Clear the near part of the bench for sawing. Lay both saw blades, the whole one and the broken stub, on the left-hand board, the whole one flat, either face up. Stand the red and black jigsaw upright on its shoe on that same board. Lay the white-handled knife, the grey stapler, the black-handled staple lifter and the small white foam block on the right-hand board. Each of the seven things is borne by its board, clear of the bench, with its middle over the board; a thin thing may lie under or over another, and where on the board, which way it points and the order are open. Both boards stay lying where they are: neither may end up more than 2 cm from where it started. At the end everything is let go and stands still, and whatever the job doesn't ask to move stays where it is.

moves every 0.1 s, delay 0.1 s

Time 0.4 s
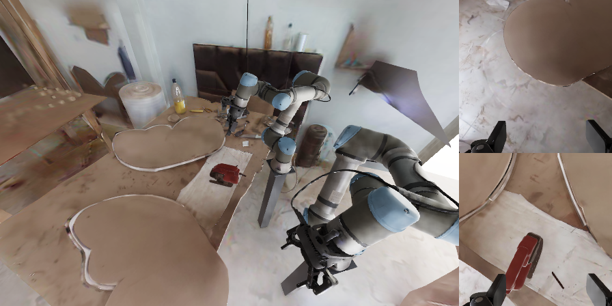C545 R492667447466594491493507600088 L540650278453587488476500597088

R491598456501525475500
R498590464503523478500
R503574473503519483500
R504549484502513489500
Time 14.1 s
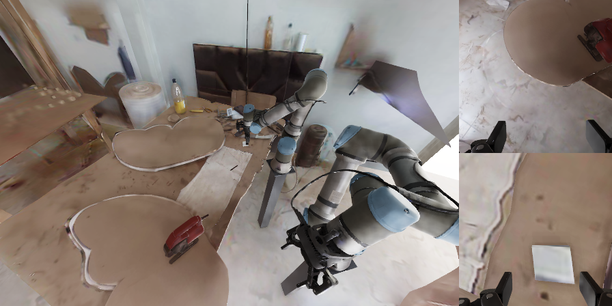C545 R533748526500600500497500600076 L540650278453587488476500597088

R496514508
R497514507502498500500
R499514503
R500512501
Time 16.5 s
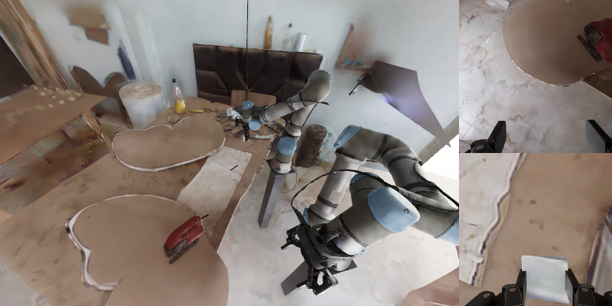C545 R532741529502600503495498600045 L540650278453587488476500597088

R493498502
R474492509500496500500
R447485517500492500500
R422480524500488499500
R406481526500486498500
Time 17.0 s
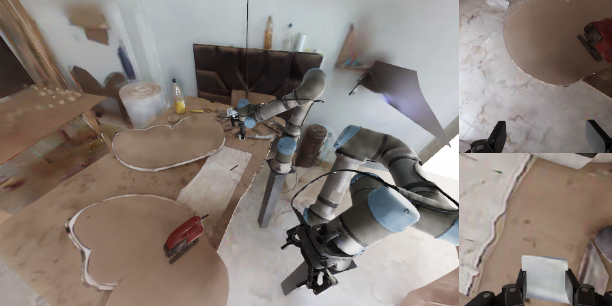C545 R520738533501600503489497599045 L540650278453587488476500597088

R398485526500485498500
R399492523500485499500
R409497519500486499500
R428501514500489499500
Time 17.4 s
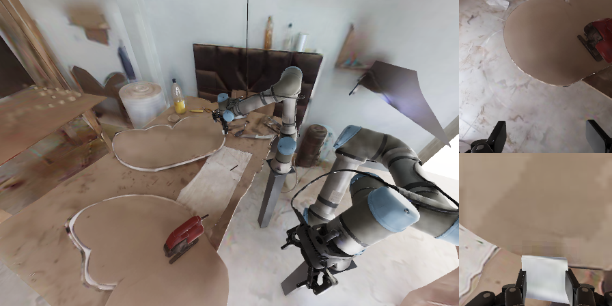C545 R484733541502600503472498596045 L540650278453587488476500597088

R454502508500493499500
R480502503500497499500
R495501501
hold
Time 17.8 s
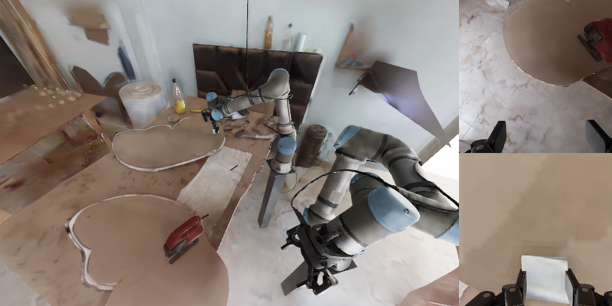C545 R469733544503600503464498593045 L540650278453587488476500597088

hold
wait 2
R500506500
R500511500
R500511500
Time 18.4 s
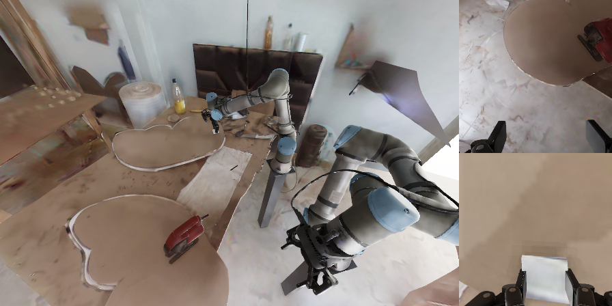C545 R469734544503600503463498593045 L540650278453587488476500597088

R500509500
R500508500
R501509500
R501507499
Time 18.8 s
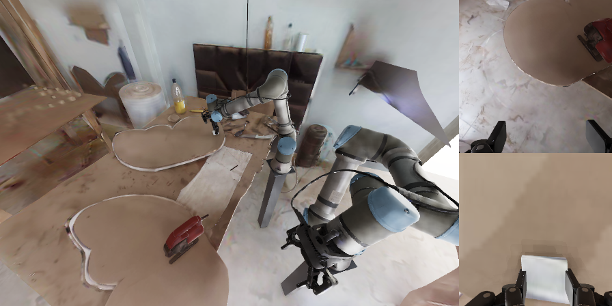C545 R468737544503600503463498593045 L540650278453587488476500597088

R501504499500500500531
R500501500500500500531
R500500500500500500529
R500500500500500500517
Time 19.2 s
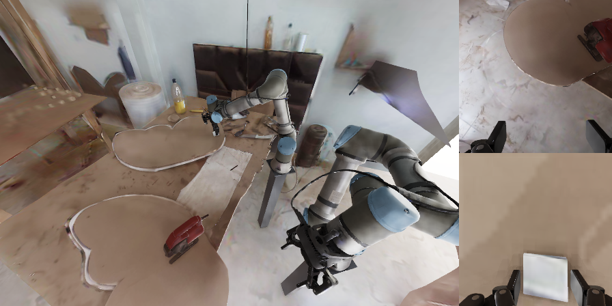C545 R469739544503600503463498593059 L540650278453587488476500597088

R500494500500500500505
R500488500
R504479500
R508475501
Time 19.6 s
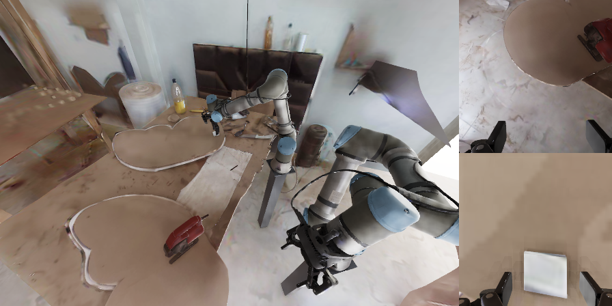C545 R469737544503600503463498593076 L540650278453587488476500597088

R507481501
R503491501
R499498500
hold
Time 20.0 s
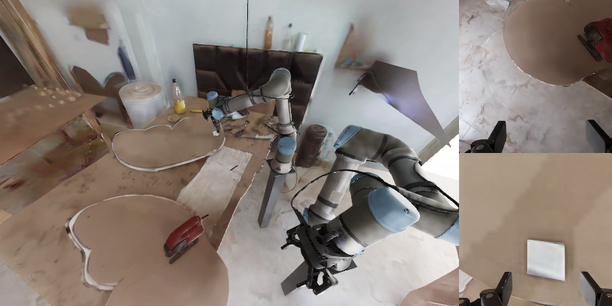C545 R471731544503600503463498593076 L540650278453587488476500597088

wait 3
R510499505500501500500
R538502516500505500500
R578507529499511501500
R615512534499516501500
R639517528499519502500
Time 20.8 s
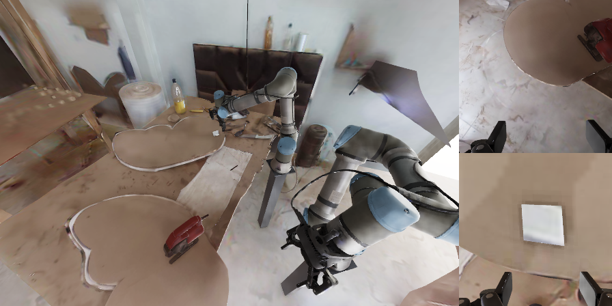C545 R482732549503600503469498595076 L540650278453587488476500597088

R650521514499520502500
R647525497499520502500
R630524484499518502500
R602522477499515501500
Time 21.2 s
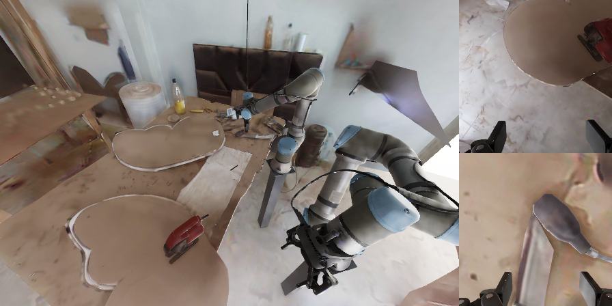C545 R539740555501600501495499600076 L540650278453587488476500597088

R564515482499510501500
R529508490499505500500
R508503497
hold
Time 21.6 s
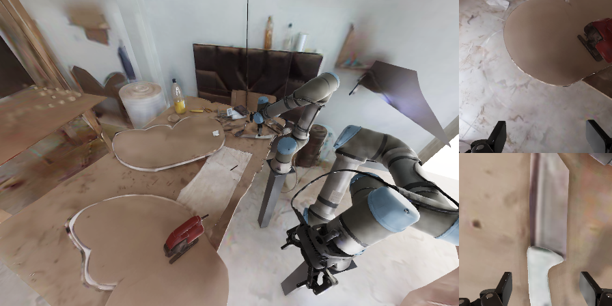C545 R561745550500600500507500600076 L540650278453587488476500597088

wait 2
R500505501
R499509503500501500500
R499513504
R499514503500502500500
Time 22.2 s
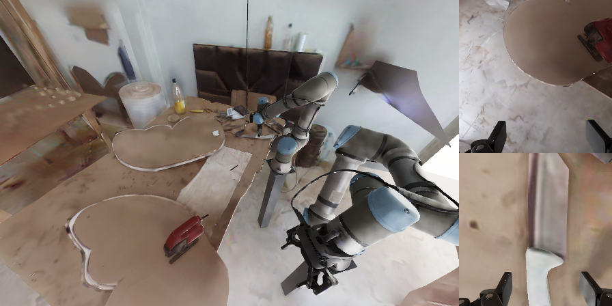C545 R561747550500600500508500600076 L540650278453587488476500597088

R500514501
R500514501
R500512500
R500511500
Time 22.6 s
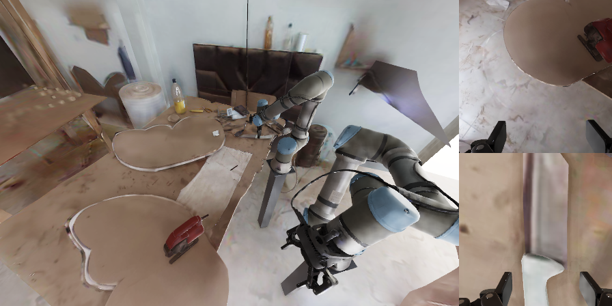C545 R561752551500600500509500600076 L540650278453587488476500597088

R500508499
R500507500
R500503500500500500460
R500501500500500500460
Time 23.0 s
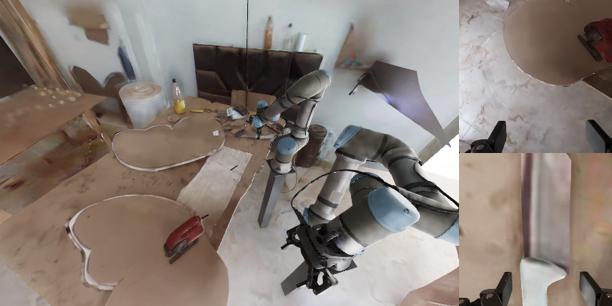C545 R561754551500600500509500600075 L540650278453587488476500597088

R500499500500500500460
R500500500500500500460
R500500500500500500460
R500500500500500500460
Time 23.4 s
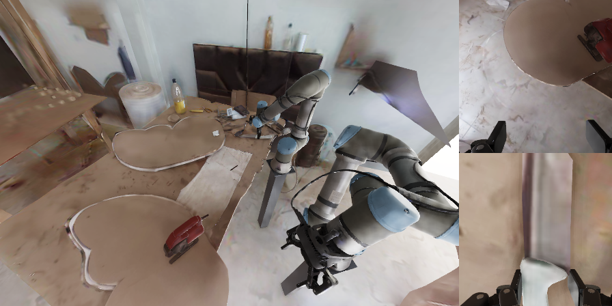C545 R561754551500600500509500600053 L540650278453587488476500597088

R500495500500500500460
R500491500
R499482500
R499477500
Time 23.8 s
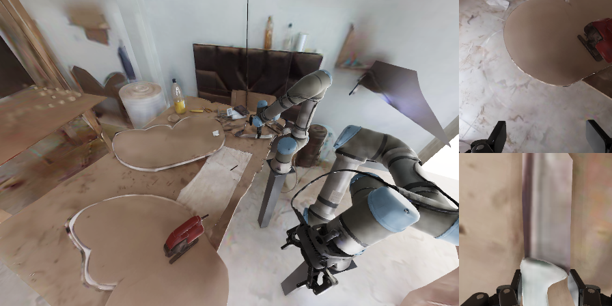C545 R561752551500600500509500600053 L540650278453587488476500597088

R493468498
R487464497
R480465494
R477469492
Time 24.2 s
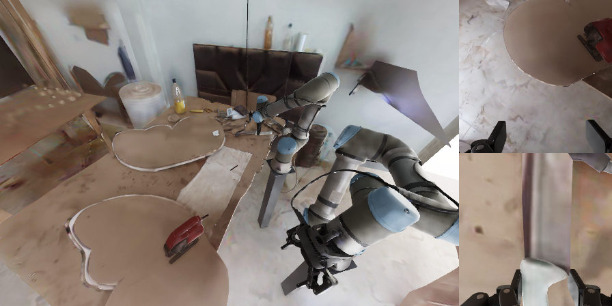C545 R559743550500600500509500600053 L540650278453587488476500597088

R478477492
R480481493
R489490497
R495495498
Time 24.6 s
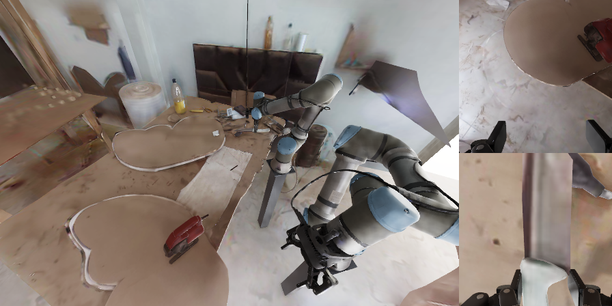C545 R551734547500600500509500600053 L540650278453587488476500597088

hold
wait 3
R489499501500497500490
R459496503500491500490
R416492501500483499490
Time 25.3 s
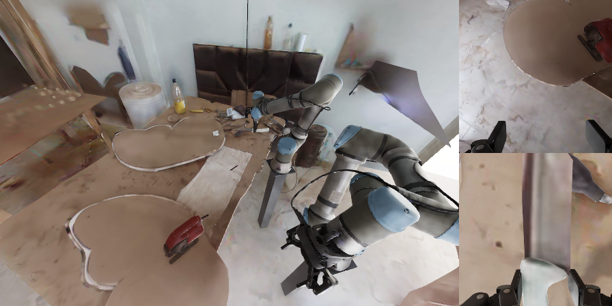C545 R548733547500600500507500600053 L540650278453587488476500597088

R376491491501475498490
R350495472501469498490
R397499475501479499490
R394504459501478499490
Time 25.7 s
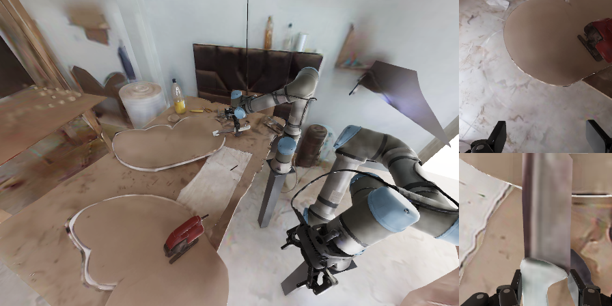C545 R506730542502600501477499597053 L540650278453587488476500597088

R389508441501477498490
R400507446501479499490
R419511442501482498490
R434511444501485499490
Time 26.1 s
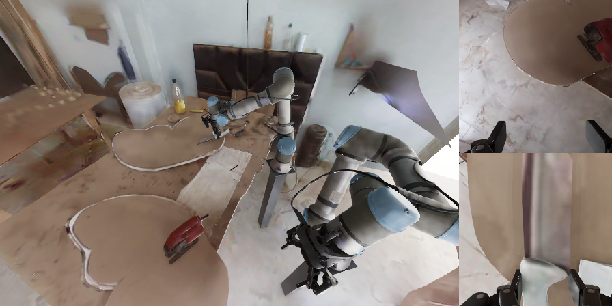C545 R472732525503600503454499589053 L540650278453587488476500597088

R431511440501484499490
R472507472500493500490
R493503493
hold
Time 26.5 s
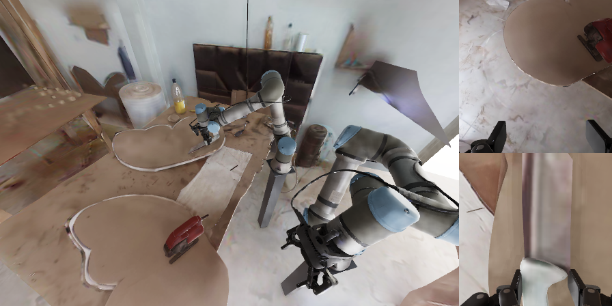C545 R454735509503600504441499581053 L540650278453587488476500597088

hold
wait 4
R500505500
R500511500
R500514500
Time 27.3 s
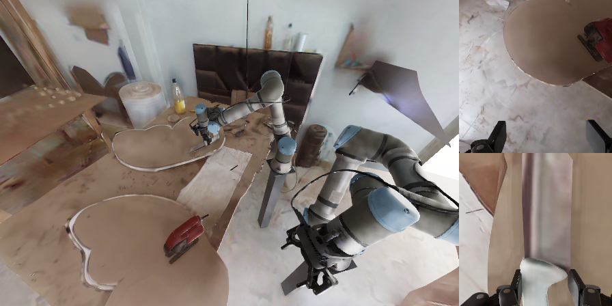C545 R453736509503600504441499581053 L540650278453587488476500597088

R501512500
R501508500
R501506500
R500504500500500499521
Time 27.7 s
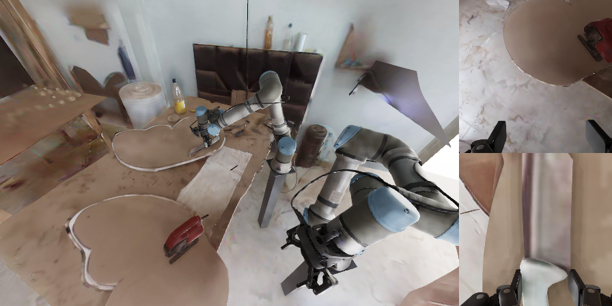C545 R453740509503600504441499581053 L540650278453587488476500597088

R501502500500500499521
R501500500500500500521
R500499500500500500514
R500495500
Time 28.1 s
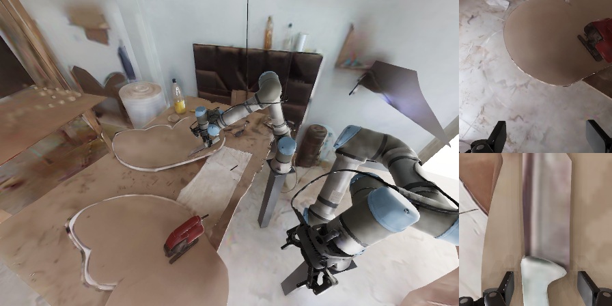C545 R453741509503600504441499581073 L540650278453587488476500597088

R500490500
R501483500500500500492
R500476500500500501492
R504469504500500501493
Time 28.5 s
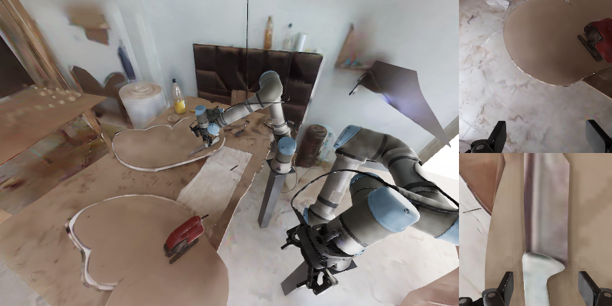C545 R454737509504600504441499581070 L540650278453587488476500597088

R509467507
R513472510
R513479510
R509489507
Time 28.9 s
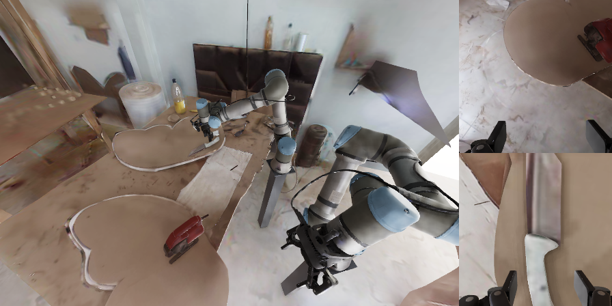C545 R457727511503600504441499581066 L540650278453587488476500597088

R505495503
hold
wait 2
R504501505
R514505520500498500500
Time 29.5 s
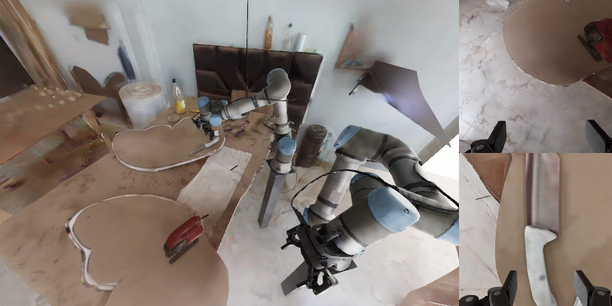C545 R458725513503600504441499581066 L540650278453587488476500597088

R530510540499497500500
R547515558498495500500
R561519568498494501500
R573521571498492501500
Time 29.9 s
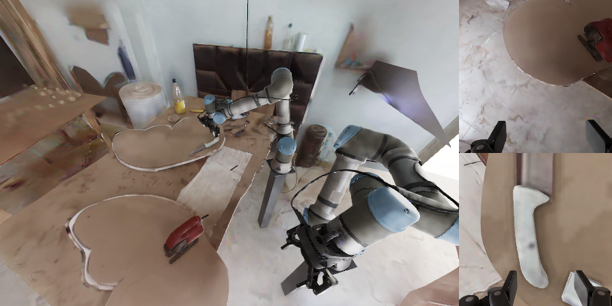C545 R470729528503600502438500578066 L540650278453587488476500597088

R582522568499492501500
R586521560499492501500
R584520549499493502500
R575517538499494502500
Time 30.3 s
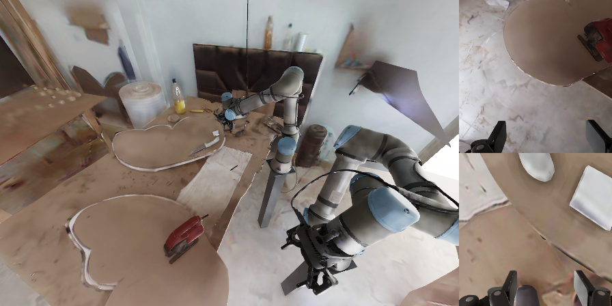C545 R499737551502600501430500572066 L540650278453587488476500597088

R559513526499495501500
R538508515500497500500
R517503506
R504501501
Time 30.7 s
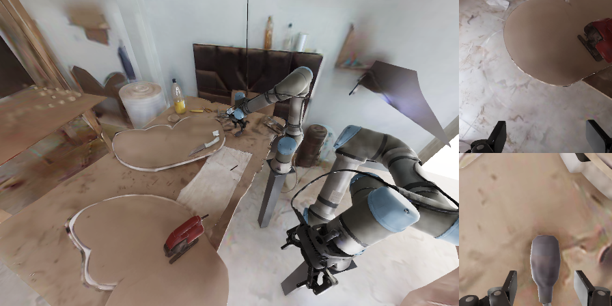C545 R519741560501600500426500568066 L540650278453587488476500597088

hold
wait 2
R499505501500498501500
R498510503500496501500
R498515503500495500500
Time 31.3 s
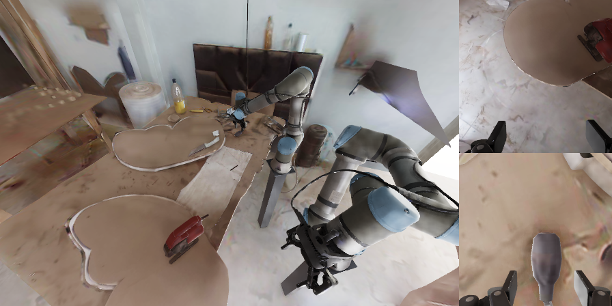C545 R519742560500600500426500567066 L540650278453587488476500597088

R498515503500496499500
R499516502500497499500
R499516501
R500516500
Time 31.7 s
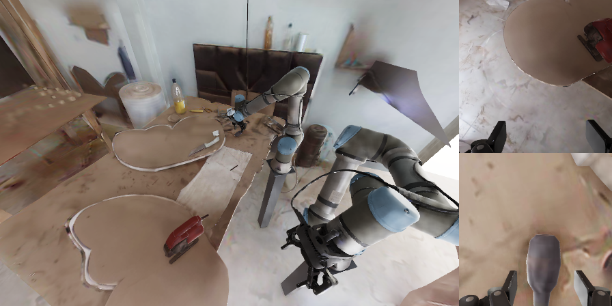C545 R518747561500600501422500563066 L540650278453587488476500597088

R501515500
R501514500
R501513500
R500509500
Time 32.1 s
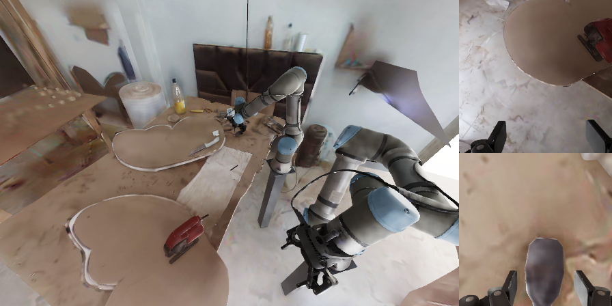C545 R518751561500600500422500563066 L540650278453587488476500597088

R500507500
R500503500499499500460
R501502500499499500460
R501500500500500500460
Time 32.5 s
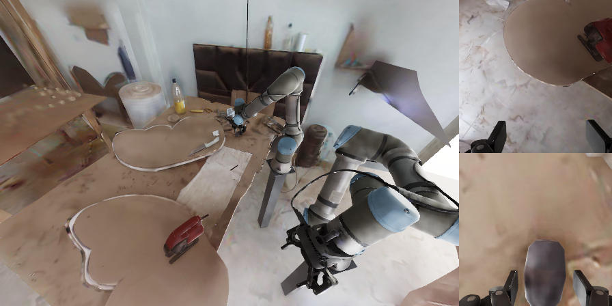C545 R518754561500600500422500563064 L540650278453587488476500597088

R500500500500500500460
R500500500500500500460
R500500500500500500460
R500496500500500500460
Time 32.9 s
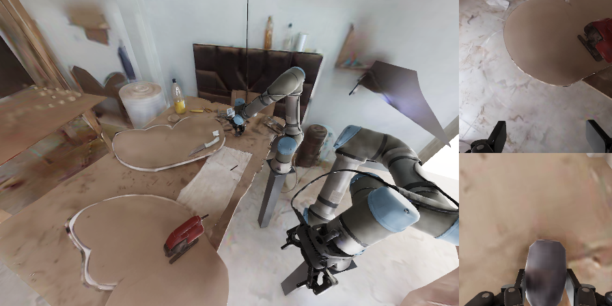C545 R518754561500600500422500562046 L540650278453587488476500597088

R500492500
R500483500
R499476500
R499467500
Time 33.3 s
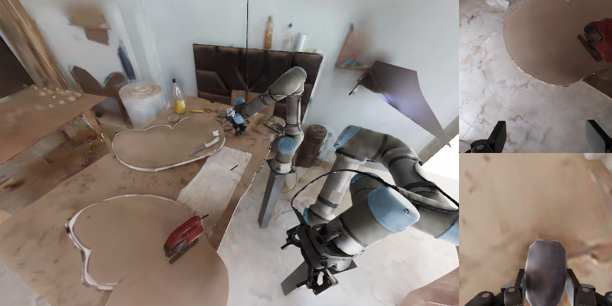C545 R518751561501600500422501562046 L540650278453587488476500597088

R499462500
R499460500
R499461500
R499468500
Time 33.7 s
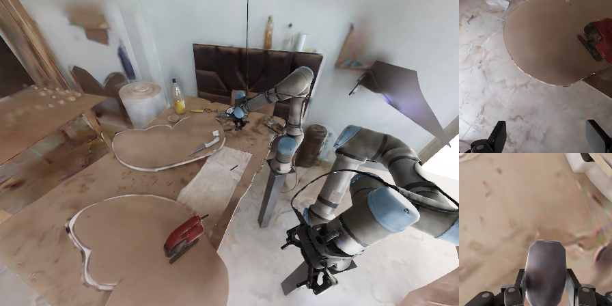C545 R518738561501600500422501562046 L540650278453587488476500597088

R499473500
R499485500
R499492500
hold
